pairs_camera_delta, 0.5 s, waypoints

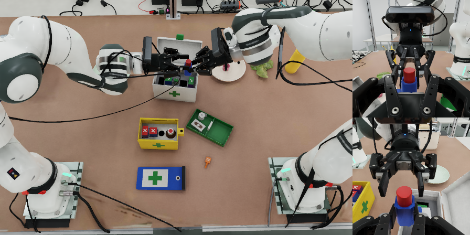R 60 -211 1017, -86 23 46, 0 -90 44, 31. L 43 -223 983, 100 -2 1, 2 90 -44, 54. Camera 1070, 0 -44 -90

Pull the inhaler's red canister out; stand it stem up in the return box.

R: position x=+0 y=+0 z=+0 rotation rx=+0.0 ry=-0.1 rz=+0.0 grip=-31 | L: position x=+6 y=-3 z=+4 rotation rx=+0.3 ry=+0.0 rz=+0.2 grip=-1
